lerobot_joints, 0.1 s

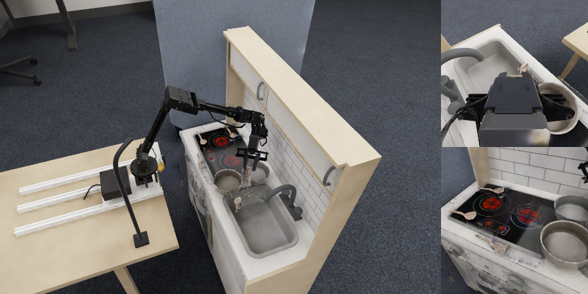R joints -8 29 -5 -46 94 127, 319 -157 127, -44 -68 -59, -82 57 -5, 24. Camera 11 -735 864, 24 67 -71, 94 -34 0
{"j1.pos": -7.6, "j2.pos": 28.6, "j3.pos": -4.8, "j4.pos": -45.8, "j5.pos": 94.1, "j6.pos": 127.2, "grip.pos": 43}

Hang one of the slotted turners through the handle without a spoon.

{"j1.pos": -8.3, "j2.pos": 29.2, "j3.pos": -6.3, "j4.pos": -46.1, "j5.pos": 94.8, "j6.pos": 127.9, "grip.pos": 0}
